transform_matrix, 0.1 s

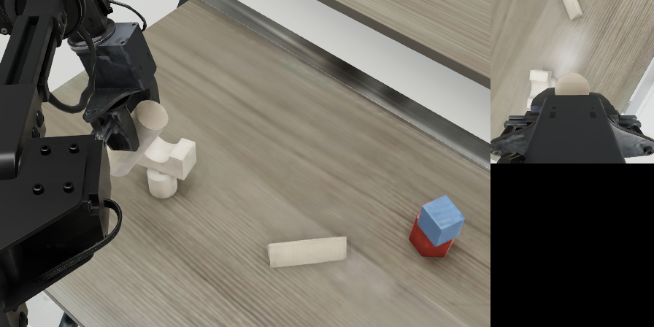R 233 212 143, 11 -23 -97, -88 -47 1, 29. Camera -9 -154 595, 47 45 -76, 69 -72 0
matrix: 0.458 -0.882 0.109 0.233 -0.852 -0.471 -0.229 0.212 0.253 0.012 -0.967 0.143; gripper: 0.029

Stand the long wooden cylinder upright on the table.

matrix: 0.439 -0.879 0.187 0.203 -0.803 -0.478 -0.357 0.199 0.403 0.007 -0.915 0.140; gripper: 0.023
